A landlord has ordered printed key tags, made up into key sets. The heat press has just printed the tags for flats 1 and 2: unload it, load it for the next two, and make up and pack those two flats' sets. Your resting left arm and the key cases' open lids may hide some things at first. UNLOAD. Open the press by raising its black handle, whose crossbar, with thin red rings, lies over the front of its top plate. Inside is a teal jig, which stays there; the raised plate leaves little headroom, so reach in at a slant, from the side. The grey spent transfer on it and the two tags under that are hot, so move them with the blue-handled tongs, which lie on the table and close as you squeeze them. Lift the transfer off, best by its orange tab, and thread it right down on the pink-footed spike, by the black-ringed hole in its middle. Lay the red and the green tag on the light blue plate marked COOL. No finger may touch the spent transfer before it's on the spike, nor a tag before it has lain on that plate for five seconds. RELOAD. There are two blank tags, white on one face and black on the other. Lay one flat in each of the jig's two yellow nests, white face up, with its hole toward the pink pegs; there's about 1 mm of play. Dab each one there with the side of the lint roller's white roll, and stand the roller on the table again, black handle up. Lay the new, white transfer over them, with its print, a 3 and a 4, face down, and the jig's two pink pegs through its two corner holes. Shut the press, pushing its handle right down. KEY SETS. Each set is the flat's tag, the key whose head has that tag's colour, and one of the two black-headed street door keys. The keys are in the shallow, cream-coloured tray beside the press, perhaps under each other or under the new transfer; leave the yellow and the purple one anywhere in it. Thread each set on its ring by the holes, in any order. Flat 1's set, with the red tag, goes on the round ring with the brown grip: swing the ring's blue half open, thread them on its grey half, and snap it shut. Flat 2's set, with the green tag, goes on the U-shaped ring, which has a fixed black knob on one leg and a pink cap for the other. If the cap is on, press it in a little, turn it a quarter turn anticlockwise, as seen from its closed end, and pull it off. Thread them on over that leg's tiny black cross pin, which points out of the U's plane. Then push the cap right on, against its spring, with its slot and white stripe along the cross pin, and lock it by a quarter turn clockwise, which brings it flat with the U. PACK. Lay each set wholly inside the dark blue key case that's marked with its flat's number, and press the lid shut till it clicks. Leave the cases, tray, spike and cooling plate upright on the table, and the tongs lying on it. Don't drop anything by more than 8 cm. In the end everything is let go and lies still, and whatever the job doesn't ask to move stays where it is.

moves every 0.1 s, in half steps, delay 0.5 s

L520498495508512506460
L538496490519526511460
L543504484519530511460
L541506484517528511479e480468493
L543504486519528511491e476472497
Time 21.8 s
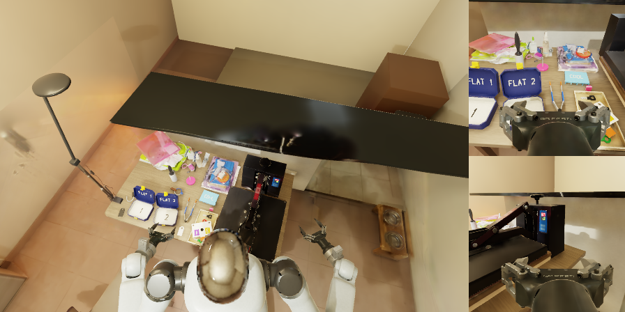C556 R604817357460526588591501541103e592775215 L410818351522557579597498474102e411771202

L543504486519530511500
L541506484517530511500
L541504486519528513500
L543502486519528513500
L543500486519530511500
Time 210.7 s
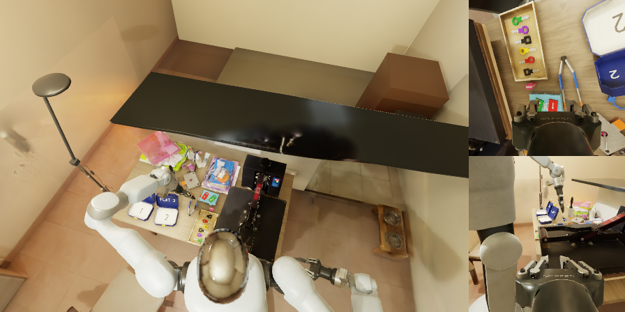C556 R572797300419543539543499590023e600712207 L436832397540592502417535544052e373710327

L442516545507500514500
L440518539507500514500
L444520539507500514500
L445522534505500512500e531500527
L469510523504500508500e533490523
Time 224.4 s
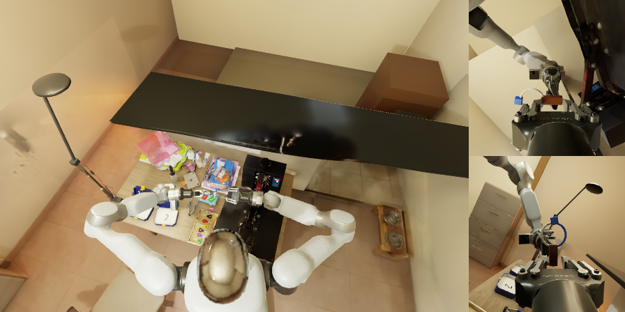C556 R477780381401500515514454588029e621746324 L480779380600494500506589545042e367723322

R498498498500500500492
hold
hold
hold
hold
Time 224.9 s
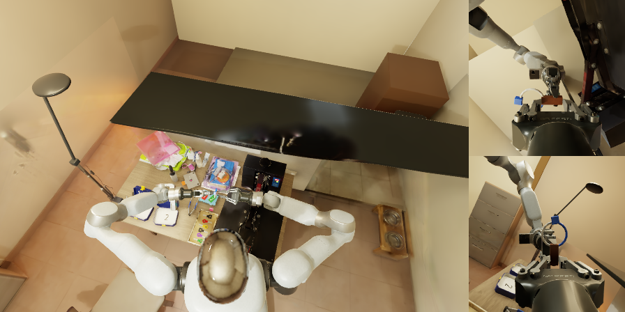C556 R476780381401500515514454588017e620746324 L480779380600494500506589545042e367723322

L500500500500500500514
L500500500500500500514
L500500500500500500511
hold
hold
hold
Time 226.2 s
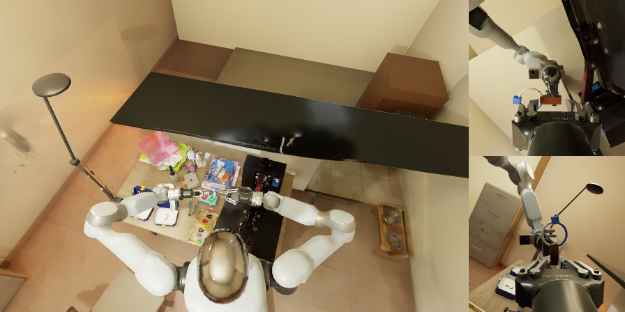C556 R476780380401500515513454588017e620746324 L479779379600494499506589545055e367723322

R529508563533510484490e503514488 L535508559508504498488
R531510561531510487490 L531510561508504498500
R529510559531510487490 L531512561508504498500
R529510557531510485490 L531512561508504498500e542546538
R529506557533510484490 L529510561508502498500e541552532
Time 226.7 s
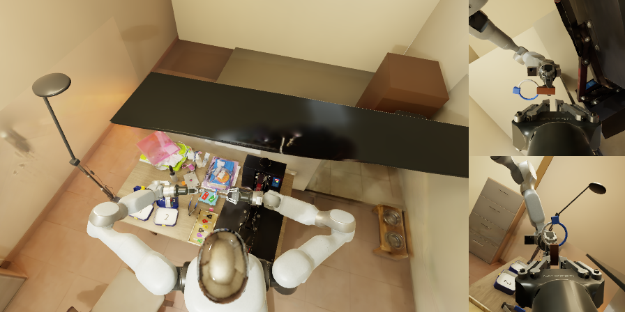C556 R477781383401502515512447584017e620746324 L473781386600493497508588548006e369727324

R529506559533508484490e500510496 L529508563508502498500
R529508557531508485490e498514496 L518504537
R526510555531510487490 L503502516
R513506531518506493490 L492502504e492516490
R511506526514504493490 L496502502e489518488
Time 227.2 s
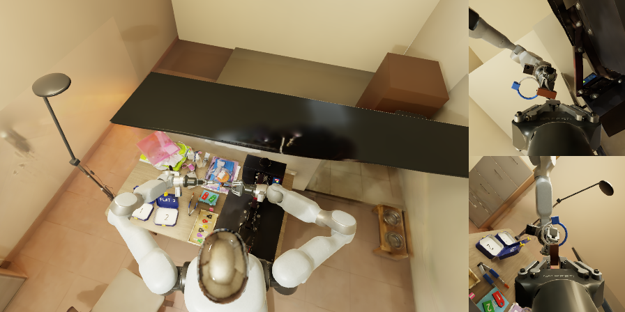C556 R484783398404510525508423563017e621747323 L482784400599491492512584552000e381735338

R513508529520504489490 L496498504
R516506533520506491490
R509500520512504495490
R507502516508502496490
R507504516510502496490 Le492518490
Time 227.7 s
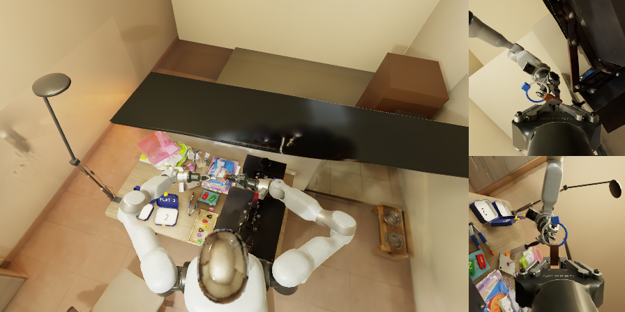C556 R490785409407514534502409541017e621748322 L486785405599490490513583555000e386740342

R507500518510504496490 Le492518490
R507502514508504496490
R505500512508502498490
R505500512508502498490
R505502514508502498490
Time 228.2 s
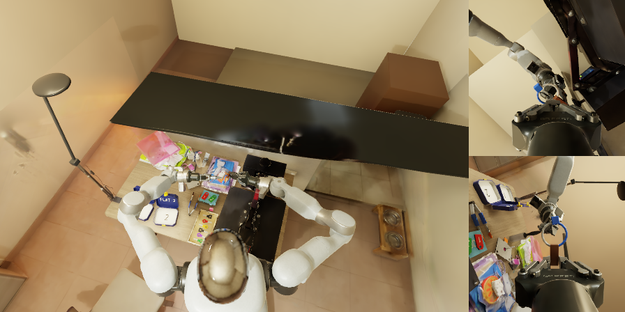C556 R493787415409515538496404529017e620749323 L485785406599491490513583555000e386741341

R504502510506502498490
R502502504 Le494516492
Le494514492
hold
hold
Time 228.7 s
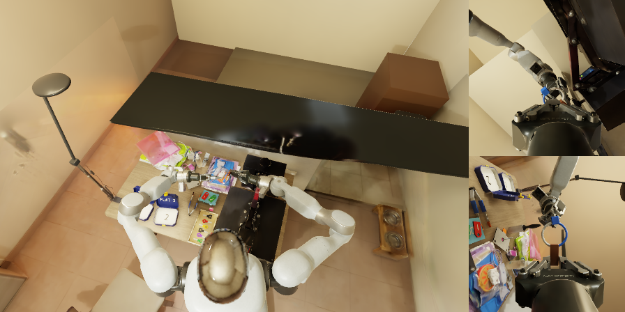C556 R494787419410515542493403521017e620749323 L485785406599490490513583555000e385743340

hold
hold
hold
hold
hold
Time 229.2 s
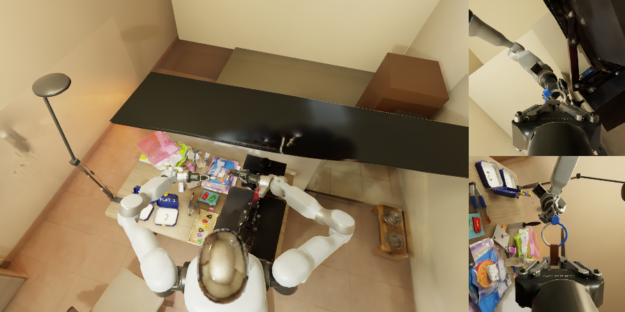C556 R495787420411515543493402520017e620749324 L485785406599490491513583555000e384745339

hold
hold
L518498499
L534494498500502502500
L544486494500504500500
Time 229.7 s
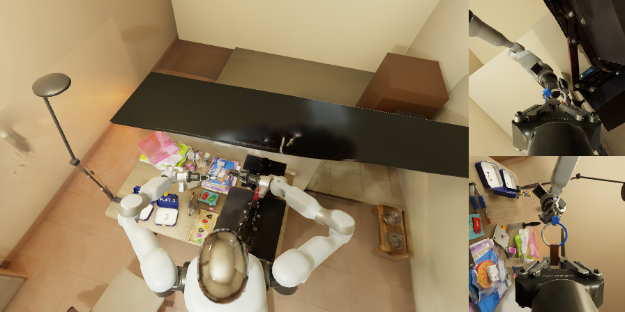C556 R494787419411515543493402520017e620749324 L485785406599490490513583555000e385745339

L546482496500506500500
L528480503
L512476509e502504500
L507476516e500508498
L505478520
L505482522
L509482518
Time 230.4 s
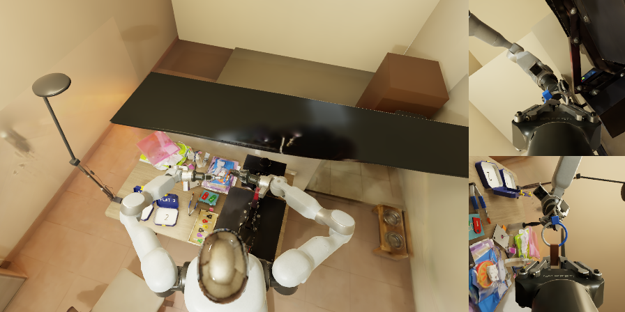C556 R494787419411515543493402520017e620749324 L492784405599492489513583554000e386744341

L509484516
L506488510
L506490510
L507490512
L507490514
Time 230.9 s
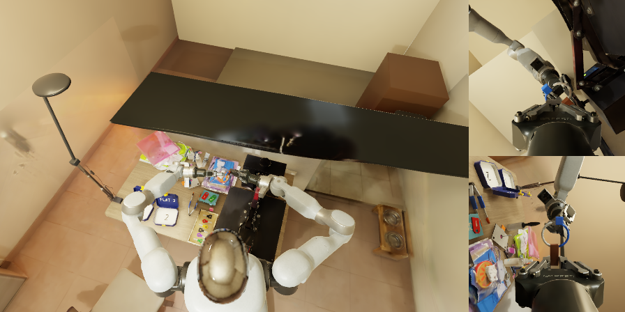C556 R494787420411515543493402519017e620749323 L494780409599492488513583554000e388745342

L507490516
L504492510
L502492506
L502492502
L502492502
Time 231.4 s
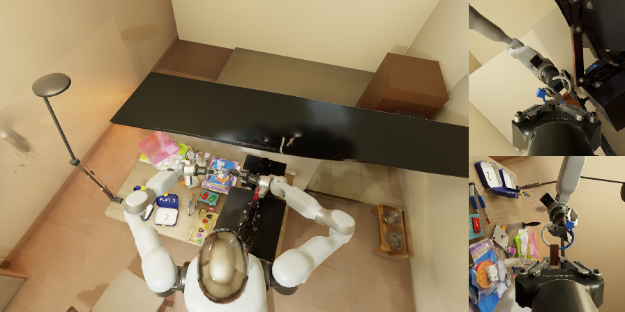C556 R494787419411515543493402519017e620749323 L496779411599492488513583554000e390745344

L502492502
L502492502
L502492502
L502494502
hold
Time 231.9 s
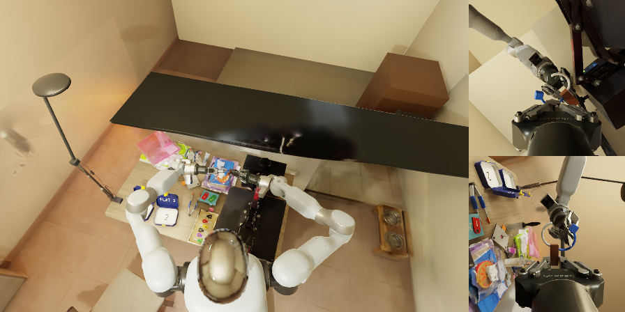C556 R494787419411515543493402519017e620749323 L496778413599492488513583554000e391745345

hold
hold
L482502497
L462506492
L442516497500496506500
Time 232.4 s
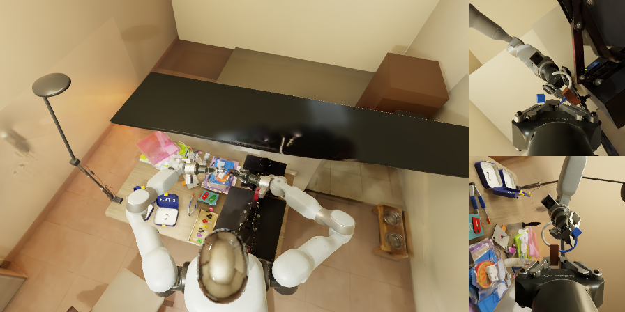C556 R494787419411515543493402519017e620749323 L496777413599492488514583554000e391745345

L434528501502494510500
L448546494507492520540
L462564490509488532540
L467564483512486534535
L471562479511488532516e448484450
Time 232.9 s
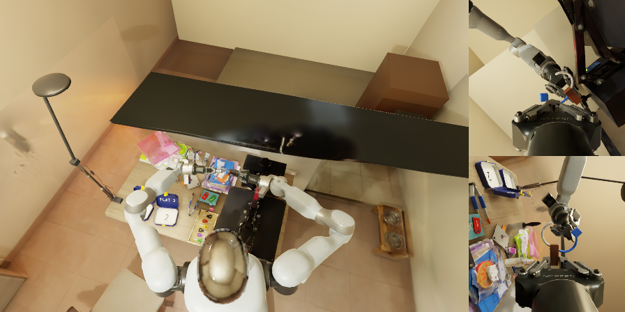C556 R494787419411515543493402520017e620749323 L492777412599491488514583554000e389744343

L473564477509488532505e454488452
L473560479511488530500
L473562477511488532500
L471564479509488532500
L473562477511490530500
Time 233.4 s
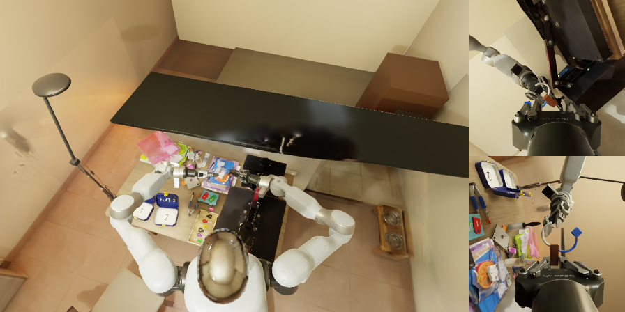C556 R494787419411515543493402520017e620749323 L479790412599515500488578561040e378739334

L473564479511488532500
L471564477509486532500
L473560477511488532500
L473562477511488532500
L473562479509488532500e485514471
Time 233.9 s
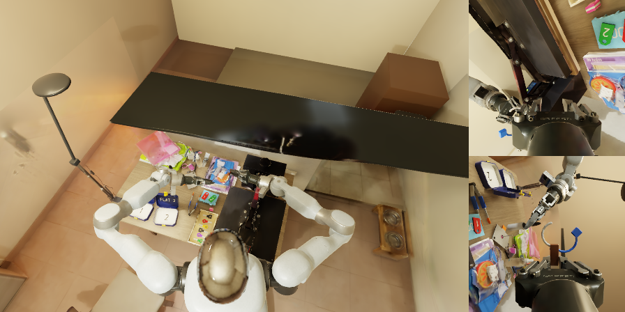C556 R494787419411515543493402520017e620749323 L471807410589542516459564565042e368735323

L471562477509488532500e489518476
L473562479511488530500
L477556479509490528500
L479550477507492524500
L483540483507492520500
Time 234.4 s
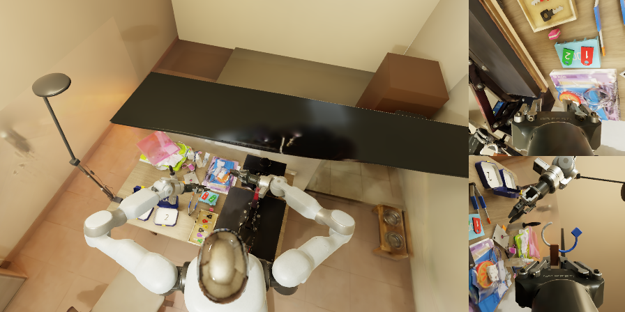C556 R494787419411515543493402520017e620749323 L463821408572562531436542564042e363733315

L493526486502496510500
L497520488502498508500
L490522494505496512500
L493524488502498510500
L496518490502498508500
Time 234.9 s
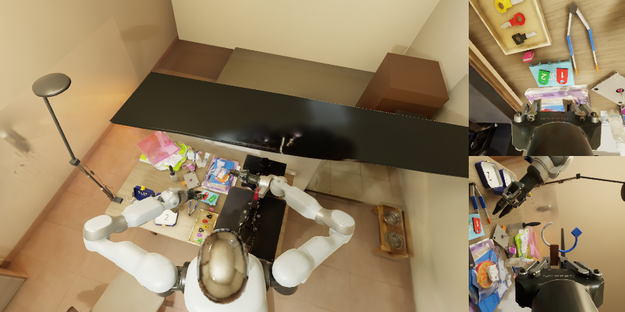C556 R494787419411515543493402520017e620749323 L454837405547575546419515557042e362736312

L494516492502498508500
L498516490502500506500
L496516492502498506500
L494516492500498506500
L498512492500500504500
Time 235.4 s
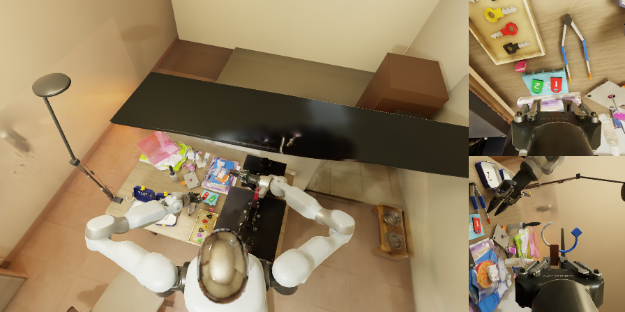C556 R494787419411515543493402520017e620749323 L452841404538578550416506554042e362738313

L498510494
L500506494
L502504496
L500504496
L500504496
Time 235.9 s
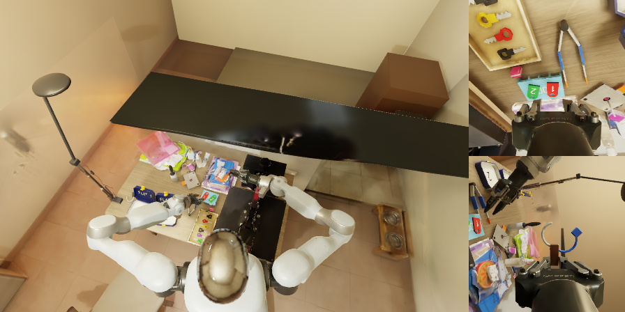C556 R494787419411515543493402520017e620749323 L450844403534578552415501553042e363739314

L500502496
hold
hold
hold
hold
L505518512
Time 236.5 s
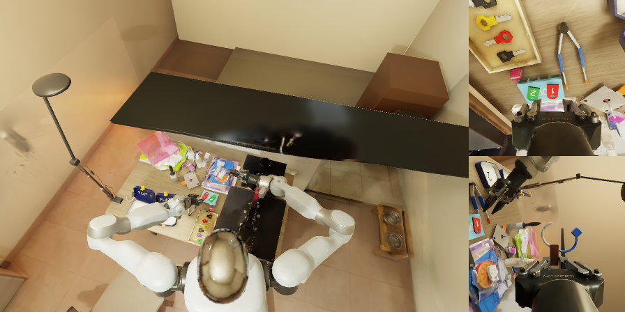C556 R494787419411515543493402520017e620749323 L450845402533579552415501553042e363739315

L509536522500498502500
L509542526
L505536522
L501528518
L503522514
L503518512
L502516510
L502514510
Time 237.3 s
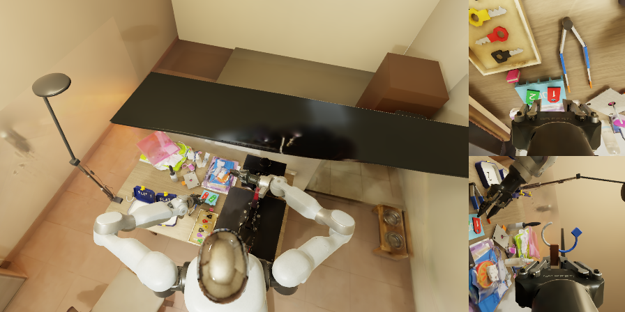C556 R494787419411515543493402520017e620749323 L452851406532579553415500553042e367742320

L502510506
L502508506
L502510506
L504512508
L500508504
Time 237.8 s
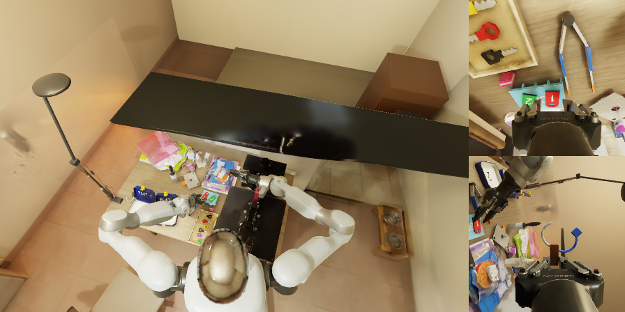C556 R494787419411515543493402520017e620749323 L453856409532579553415500552042e369745323

L498506500
L498506498
L498506498498500502475
L498506498498500502475
L494506498500498500482e498508494
